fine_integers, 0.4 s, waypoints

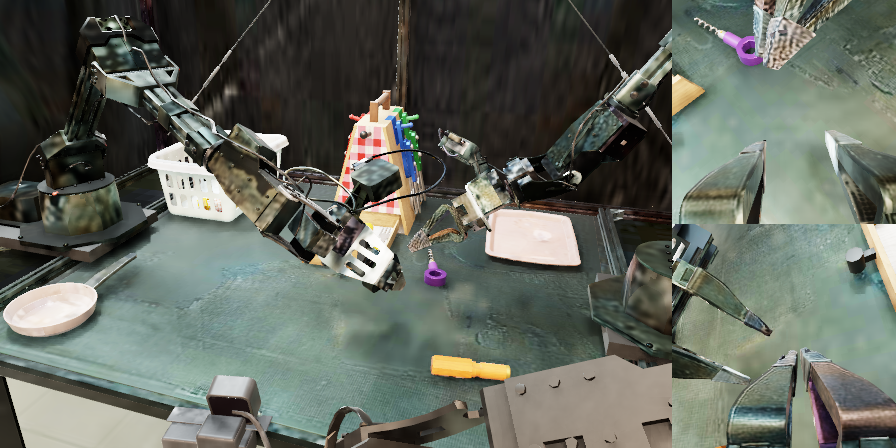R -27 -135 99, -22 83 -52, 90 -4 -44, 3. L -86 -102 74, 63 -46 -62, -60 -80 -2, 39. Camera -727 -251 432, 87 29 -40, 32 -95 0
-2711,-13494,9936,-17166,-12933,-4618,254,-8618,-10207,7407,24797,-8423,12091,3920

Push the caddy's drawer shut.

95,-8125,6084,-19175,-12746,-9523,248,-18298,-16708,7468,21376,-12987,10083,3972
